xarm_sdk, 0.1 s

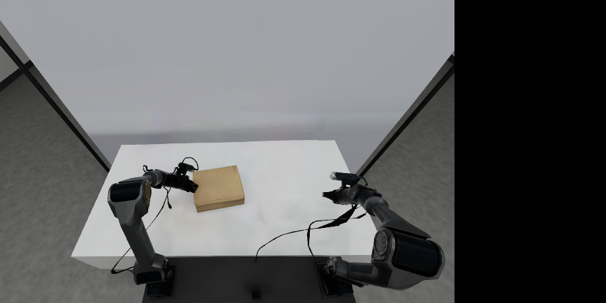R 282 -389 172, 42 -8 -90, 17 99 -1, 7. L 386 229 105, 30 -51 -81, 65 73 -22, 8. Camera -123 48 966, 64 2 -76, 0 -100 -3
right.set_servo_cartesian([281.5, -388.7, 171.7, -179.7, 25.3, 170.2])
right.set_gripper_position(62)
left.set_servo_cartesian([385.7, 229.0, 105.0, -164.8, 33.4, 146.9])
left.set_gripper_position(70)

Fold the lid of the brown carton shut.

right.set_servo_cartesian([281.6, -388.8, 172.0, -179.6, 25.4, 170.2])
right.set_gripper_position(61)
left.set_servo_cartesian([384.9, 227.0, 104.1, -164.8, 32.9, 146.4])
left.set_gripper_position(64)
